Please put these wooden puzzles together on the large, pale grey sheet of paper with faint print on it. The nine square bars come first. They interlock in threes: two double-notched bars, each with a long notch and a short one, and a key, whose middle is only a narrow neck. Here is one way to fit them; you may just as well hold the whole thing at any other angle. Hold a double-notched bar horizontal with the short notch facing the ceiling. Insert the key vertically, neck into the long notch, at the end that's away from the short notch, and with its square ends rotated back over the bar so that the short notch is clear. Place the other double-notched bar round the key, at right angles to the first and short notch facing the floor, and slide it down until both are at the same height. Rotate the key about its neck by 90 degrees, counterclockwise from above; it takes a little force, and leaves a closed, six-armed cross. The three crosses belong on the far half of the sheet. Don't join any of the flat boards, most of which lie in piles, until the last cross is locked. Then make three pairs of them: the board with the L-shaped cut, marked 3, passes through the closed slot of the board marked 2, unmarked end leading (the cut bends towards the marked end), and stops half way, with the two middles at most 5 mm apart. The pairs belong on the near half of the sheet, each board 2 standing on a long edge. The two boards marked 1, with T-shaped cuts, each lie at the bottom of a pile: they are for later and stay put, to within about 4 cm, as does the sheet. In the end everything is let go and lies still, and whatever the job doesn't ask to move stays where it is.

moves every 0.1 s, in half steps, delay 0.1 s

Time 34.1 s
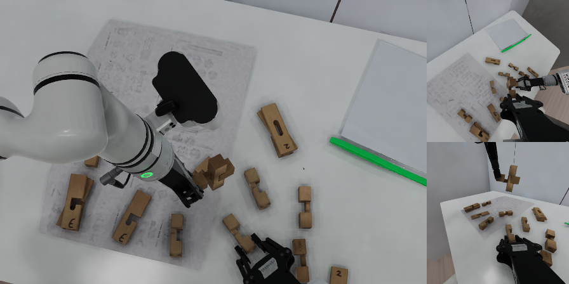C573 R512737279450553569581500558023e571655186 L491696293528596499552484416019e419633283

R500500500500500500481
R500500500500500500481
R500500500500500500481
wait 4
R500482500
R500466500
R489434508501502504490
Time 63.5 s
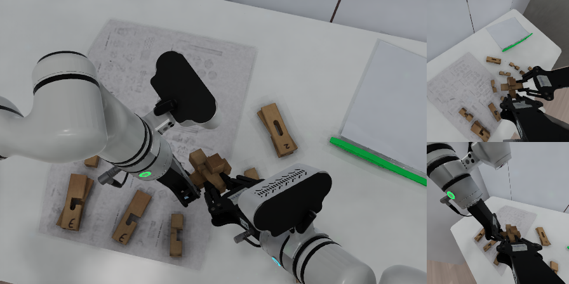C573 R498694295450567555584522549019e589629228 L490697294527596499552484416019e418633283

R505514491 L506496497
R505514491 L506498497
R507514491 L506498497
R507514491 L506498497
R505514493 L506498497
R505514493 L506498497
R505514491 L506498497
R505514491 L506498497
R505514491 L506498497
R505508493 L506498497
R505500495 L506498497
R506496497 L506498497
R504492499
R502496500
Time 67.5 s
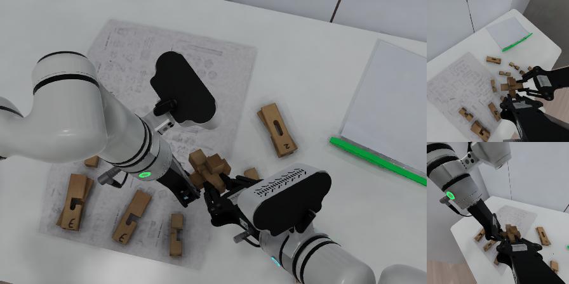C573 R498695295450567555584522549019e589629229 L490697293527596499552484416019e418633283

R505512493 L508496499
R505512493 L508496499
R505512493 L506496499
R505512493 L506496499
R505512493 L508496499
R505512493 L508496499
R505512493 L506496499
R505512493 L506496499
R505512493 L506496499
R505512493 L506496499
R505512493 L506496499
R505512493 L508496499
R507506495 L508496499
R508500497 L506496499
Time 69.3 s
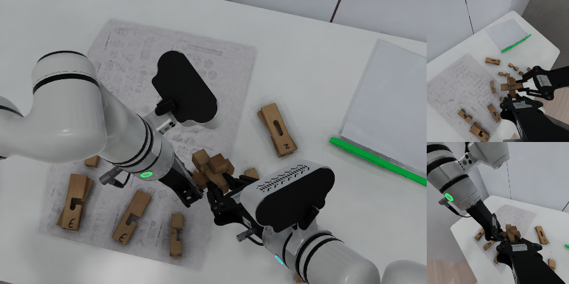C573 R499693295451569554585522548019e589626230 L491696293528596499552484416019e419633283

L498504498
L498504498
L498502498
L498502498
L498504498
L498504498
L498502498
L498502498
L498504498
L498504498
L498502498
L498502498
R498498498 L498504498
R498490502 L498504498
R499480504 L496504499
R497476505 L496504499
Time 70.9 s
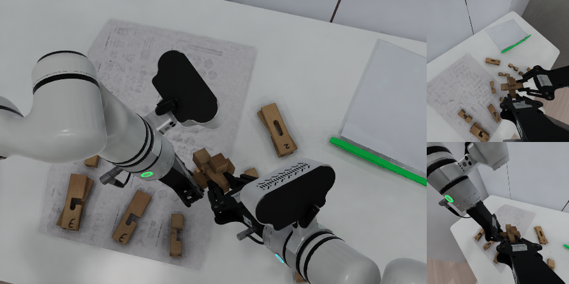C573 R500692295452569553585522548019e589625231 L491696293529596499552484416019e419633283

R494478503 L496504499
R496482503 L495504497
R509490507 L493504495
R511488506 L493504497
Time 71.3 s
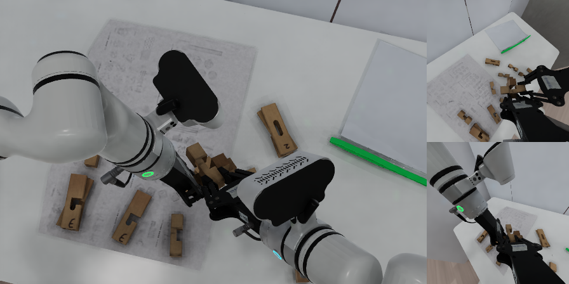C573 R498688296450568553584523549019e589622233 L492696293529596499551484416019e419633283

R514488508 L494502499
R516488509 L496502501
R516490511 L496502501
R518490511
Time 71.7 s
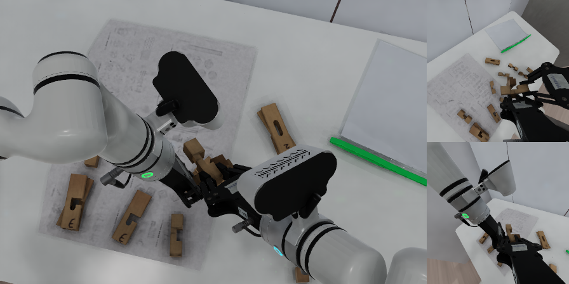C573 R497683296449568553583524550019e590619234 L491696293529596499551484416019e419633283

R520492509
R522500508499504496490
R521508506499504496490
R519512507499504494490
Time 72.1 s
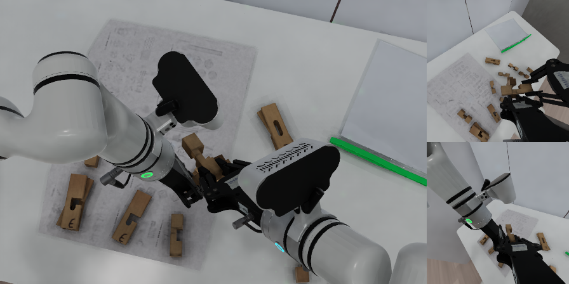C573 R497680297448567553583524550019e590616235 L491696293528596499552484416019e419633283

R521512506499504494490
R519512507499504494490
R519512505499504496490
R515510504
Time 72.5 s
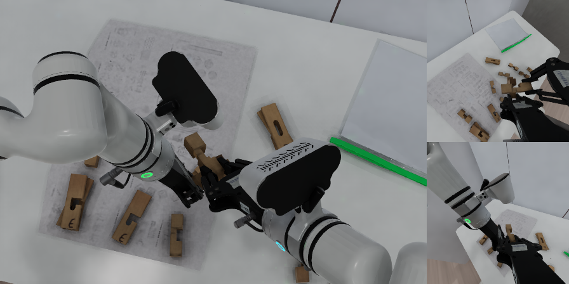C573 R498681297449568553584523550019e590616235 L491696293528596499552484416019e419633283

R508508501
R506504501
R504502501
hold
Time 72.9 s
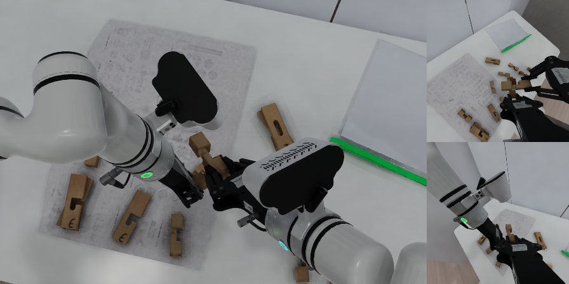C573 R499682297450568554584523549019e590616234 L491696293528596499552484416019e419633283

hold
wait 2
R498508490505504505490
R499516480510508512490
R498518474515510516490
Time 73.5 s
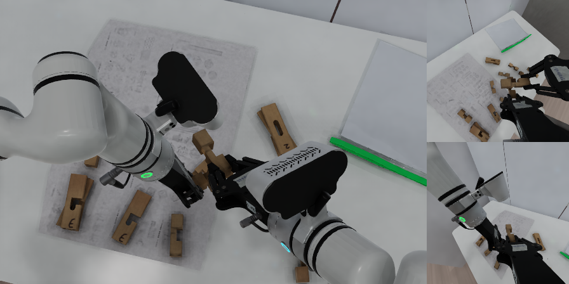C573 R500682298451565557585522548019e591621230 L491696293528596499552484416019e419633283

R501514482519512515490
R502512486518512513490
R502512489520512513490
R499510494514506508490
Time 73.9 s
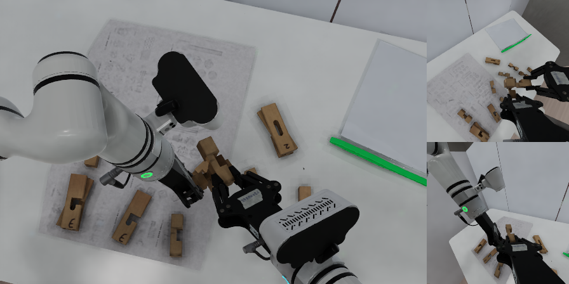C573 R501684295451551570587521545019e590638212 L491696293528596499552484416019e419633283

R495514493507500503490
R494506501506498501490
R495514497
R494508503
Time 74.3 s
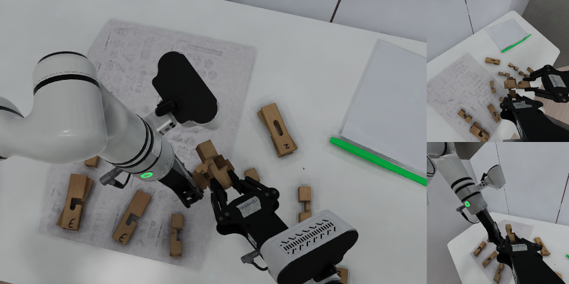C573 R501686295450546574586521546019e586644203 L491696293528596499552484416019e419633283

R491502508
R492498512500498498490
R494498511500496498490
R498494511495494497490
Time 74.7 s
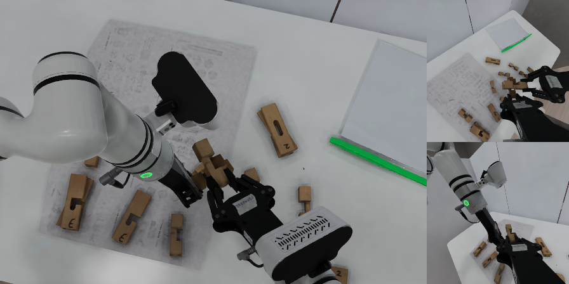C573 R499687296450546573586521546019e586644205 L490697293528596499552484416019e419633283

R497492509493494495490 L504498497
R499490508490494492490 L506498497
R497490507488496492490 L506498497
R499492508490496492490 L506498497
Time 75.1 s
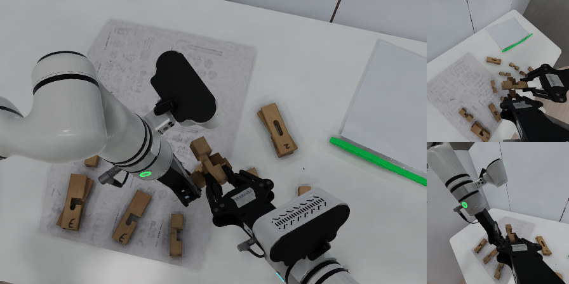C573 R499687296449553567585521548019e589637215 L490697294527596499552484416019e418633283

R499492508490496492490 L504498497
R499494508488498492490 L504498497
R499494508488498492490 L504498497
R499496506490496490490 L504498497
